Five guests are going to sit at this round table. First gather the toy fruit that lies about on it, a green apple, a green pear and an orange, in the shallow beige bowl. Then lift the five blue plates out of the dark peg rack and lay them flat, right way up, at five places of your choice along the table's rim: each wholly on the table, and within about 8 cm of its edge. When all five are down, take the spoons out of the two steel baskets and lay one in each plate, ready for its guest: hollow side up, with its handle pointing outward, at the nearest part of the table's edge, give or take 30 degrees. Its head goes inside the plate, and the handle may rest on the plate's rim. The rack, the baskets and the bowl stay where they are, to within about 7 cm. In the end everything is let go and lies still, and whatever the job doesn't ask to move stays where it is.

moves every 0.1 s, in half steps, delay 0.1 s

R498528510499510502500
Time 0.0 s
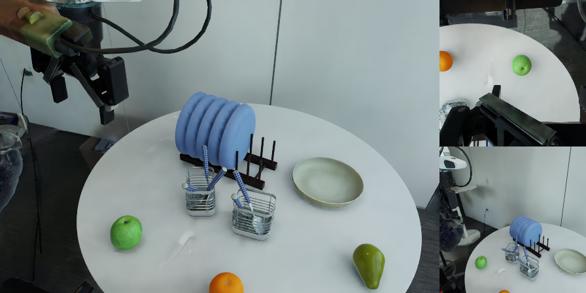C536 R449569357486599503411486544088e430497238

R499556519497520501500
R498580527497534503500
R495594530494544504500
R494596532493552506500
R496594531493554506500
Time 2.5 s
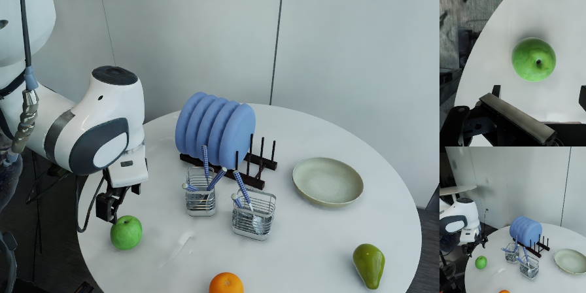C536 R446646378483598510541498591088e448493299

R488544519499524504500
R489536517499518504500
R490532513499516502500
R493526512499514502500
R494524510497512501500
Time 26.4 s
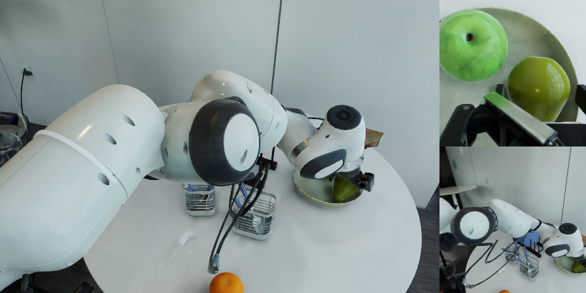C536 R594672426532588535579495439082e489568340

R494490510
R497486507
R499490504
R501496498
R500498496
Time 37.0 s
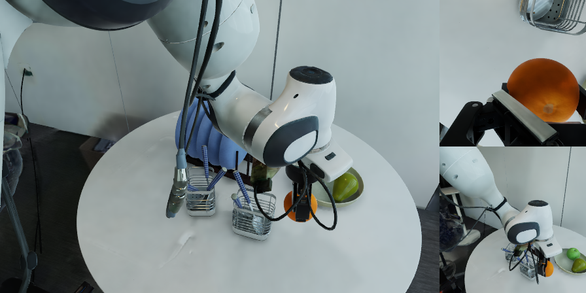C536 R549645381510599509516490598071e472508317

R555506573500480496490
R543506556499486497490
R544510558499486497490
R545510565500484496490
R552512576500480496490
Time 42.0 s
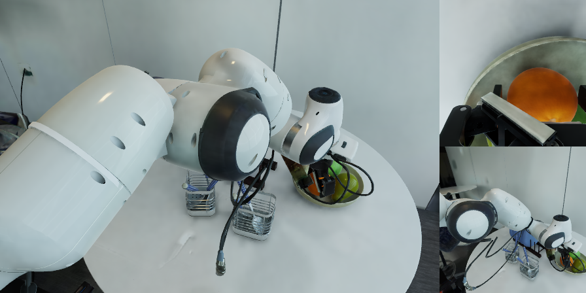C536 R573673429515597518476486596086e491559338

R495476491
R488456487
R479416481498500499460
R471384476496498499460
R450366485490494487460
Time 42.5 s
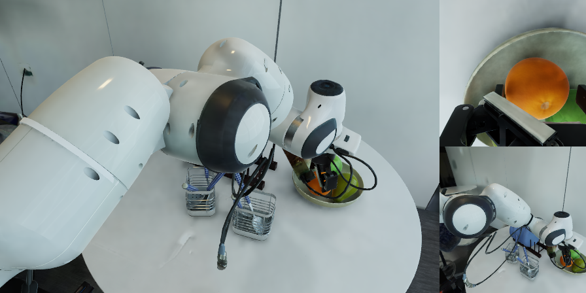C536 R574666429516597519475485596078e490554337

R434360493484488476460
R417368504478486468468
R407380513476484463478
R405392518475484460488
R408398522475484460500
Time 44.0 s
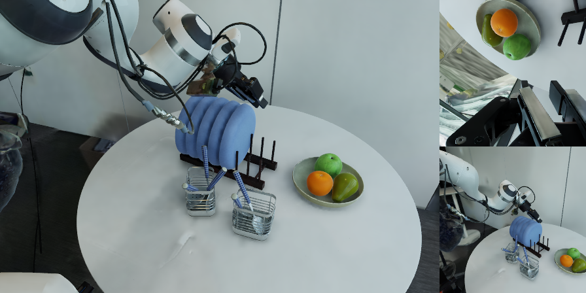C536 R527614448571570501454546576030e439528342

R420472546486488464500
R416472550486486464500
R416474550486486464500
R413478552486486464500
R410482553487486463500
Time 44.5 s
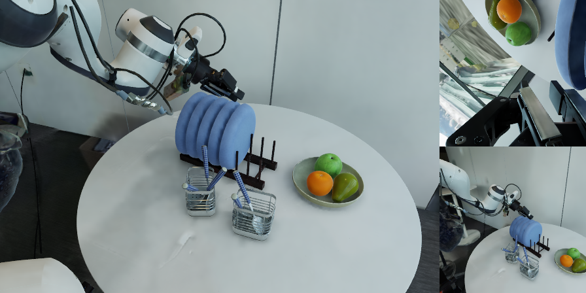C536 R513611452581558502456559568030e429531343

R411484551487486463500
R407488551487486463500
R405492551487486463500
R404496548487484463500
R402500547487484463500
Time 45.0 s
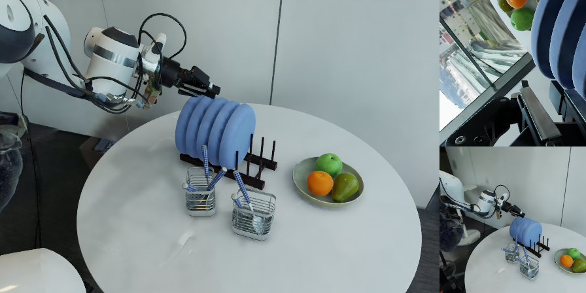C536 R497611458590542504463573557030e419539344

R400506546487484463500
R401508545487484463500
R401512543487484463500
R405514540486484464500
R414514537487484469500
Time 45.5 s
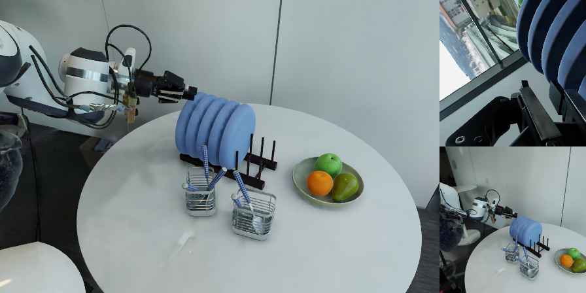C536 R480615462597524510475584547030e411551345

R424512534487486473500
R441504528491490479500
R454506529492492482500
R463508528493492484500
R467512528493492486500
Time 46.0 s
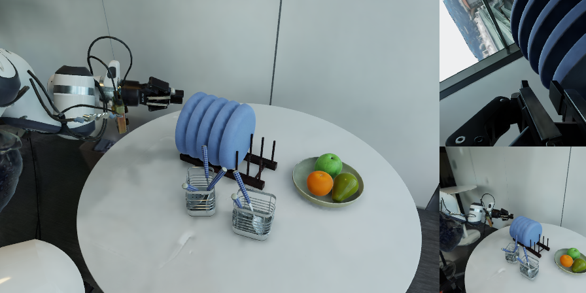C536 R473618465598515513481589542030e408559345

R470516527494492487500
R471516525494492489500
R473516526494494489500
R473516526496494490500
R473514524495494491500
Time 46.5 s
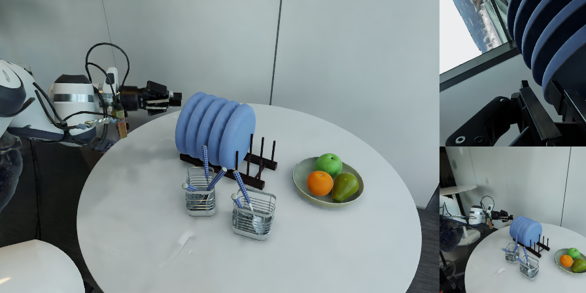C536 R472621466598510515485591540030e408565346

R474510522496494494500
R474504518496496494500
R474500516498496495500
R474498516498496495500
R475500514497496497500
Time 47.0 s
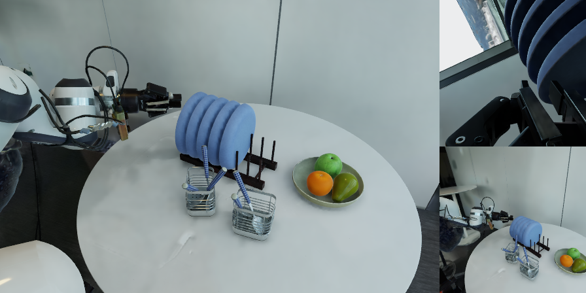C536 R471623467598508516486591539030e409568346

R478502513
R484502509
R491502505
hold
hold
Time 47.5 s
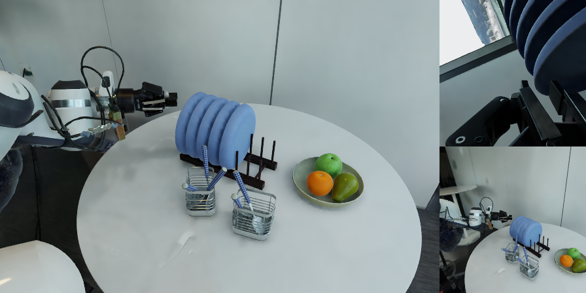C536 R468622469598506518487592538030e409570346

hold
hold
hold
R499502497
hold
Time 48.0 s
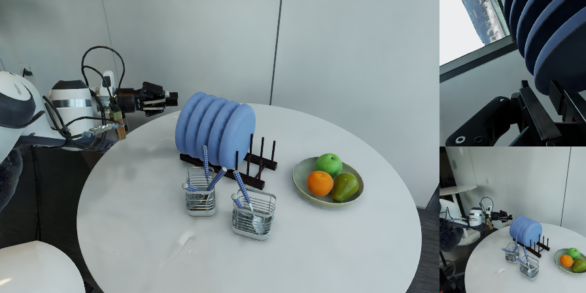C536 R468622469598506518487592538030e409570347

hold
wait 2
R522502504
R544504509
R558506512
R562508516
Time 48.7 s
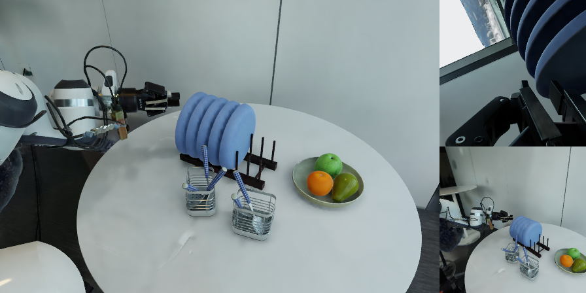C536 R471622469598507516487592538030e410570347

R549510517
R536510517
R518508514
R506506513499494497500
R499506513499494497500
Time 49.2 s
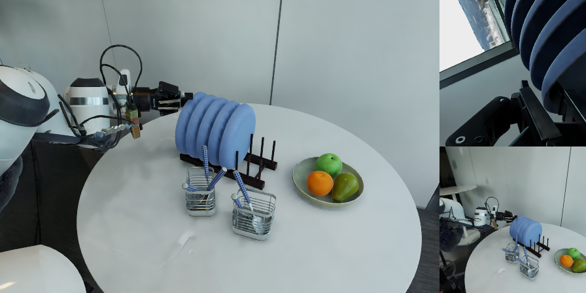C536 R480623470599508515487591538030e414571349

R497506512499494497500
R497506512499494497500
R499504513501494498500
R500502511
R501500509
R500498504501498498470
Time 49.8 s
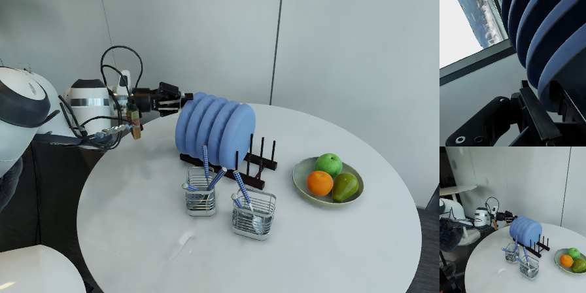C536 R480624471598508517486592537030e414571349

R500498504501498498470
R501498503501498498474
R502498501501500498484
R503472499501500498494
R503444499
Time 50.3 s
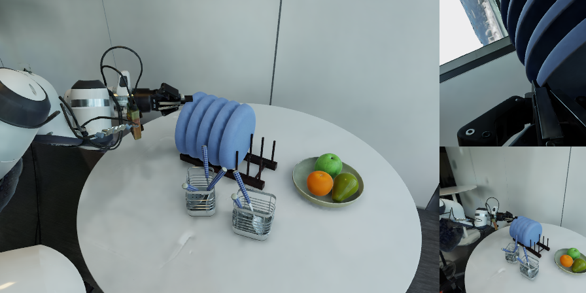C536 R479624472598507518487592537004e414570349

R503406497e490426494
R500376494e484402487
R499354487500504506496
R496348477499504513496
R477402461504504527496
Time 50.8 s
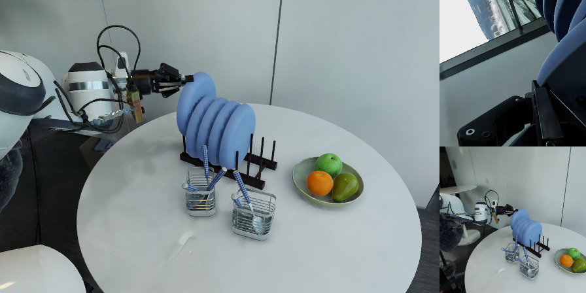C536 R481603475598503519489591540004e414562348

R456460448510502540496
R446528440514500551496
R444580435518500559496
R459578441512502546496
R465584441513504548496
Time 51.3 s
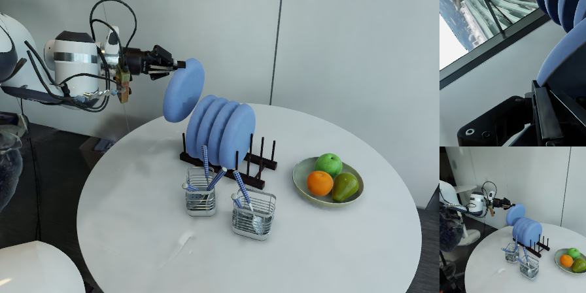C536 R474601473595522523469582548004e411547344

R464586443516504552496
R472566450513504544496
R467568448514504546496
R461576446516504552496
R466562450513504544496
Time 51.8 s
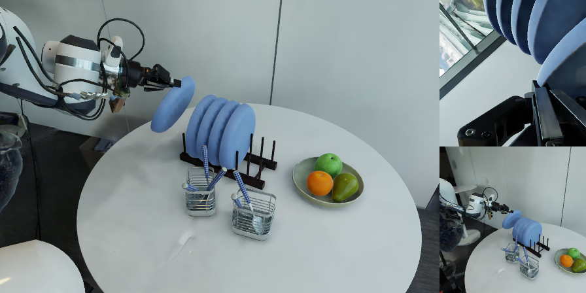C536 R470614470587540528451568555004e411540341

R465568447514504546496
R461576446517504550496
R468560451514506542496
R467566448514506546496
R464574449516504552496
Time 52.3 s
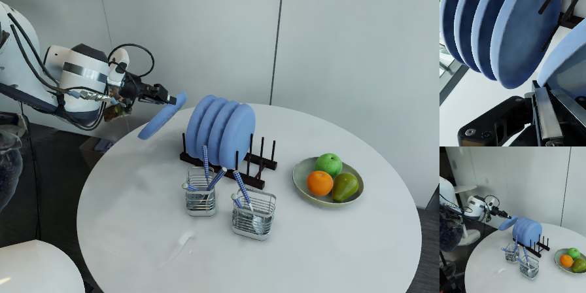C536 R465626468577554535437550560004e412536340

R469556453513504544496
R472564452514506546496
R466570454516506552496
R471554459511506543496
R472560457512506546496
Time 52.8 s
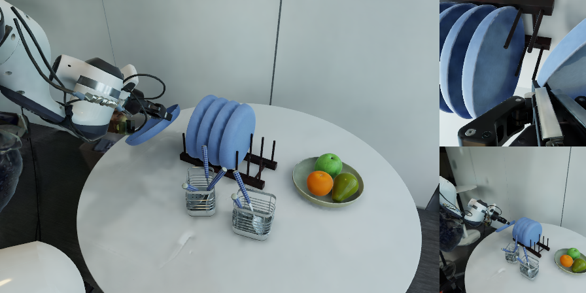C536 R461638465562566542427529562004e414534339

R469564460515506549496
R472548463512506541496
R476558463514506542496
R474568468518506548496
R481556473515506538496
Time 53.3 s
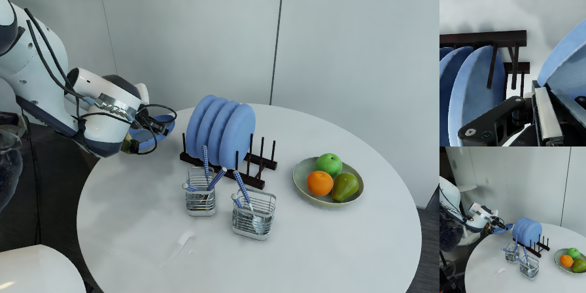C536 R456650462543575550422503562004e417535341

R488566476514508540496
R490566481517508539496
R491554486516508534496
R496552488511508526496
R498544493508508518496
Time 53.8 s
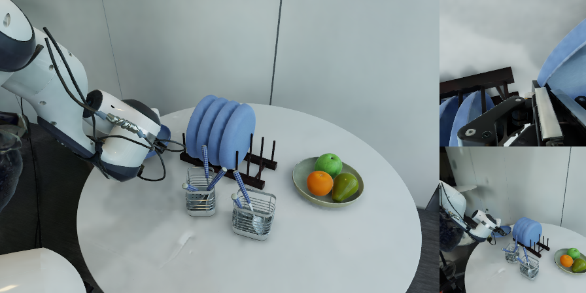C536 R454663459526578556423482562004e418542345

R499536497507506514496
R499528504506506511496
R502522507507506509496
R503518510506506507496
R503514510506506507496
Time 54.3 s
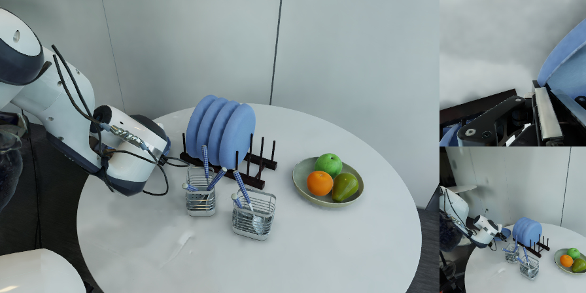C536 R453670457523579557424477561004e418548347

R503512510506506507496
R503512508506506507496
R505510509506506507496
R505506509507506505496
R506500507505506504496
